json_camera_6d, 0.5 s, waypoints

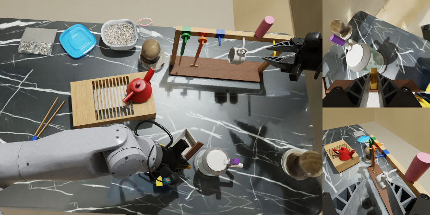R 290 -147 649, -72 -24 65, 52 -81 28, 32. L 71 164 697, 65 29 71, -62 73 27, 10. Camera 854, 4 -30 -95
{"right": {"position": [0.290, -0.147, 0.649], "rotation": [-0.454, -0.542, -0.707, 0.521, -0.805, 0.282], "gripper": 0.032}, "left": {"position": [0.071, 0.164, 0.697], "rotation": [0.441, 0.617, -0.652, -0.622, 0.733, 0.273], "gripper": 0.010}}

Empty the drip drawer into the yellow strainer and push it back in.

{"right": {"position": [0.291, -0.146, 0.650], "rotation": [-0.455, -0.543, -0.706, 0.522, -0.805, 0.283], "gripper": 0.032}, "left": {"position": [0.037, 0.159, 0.699], "rotation": [0.266, 0.519, -0.813, -0.414, 0.823, 0.389], "gripper": 0.000}}
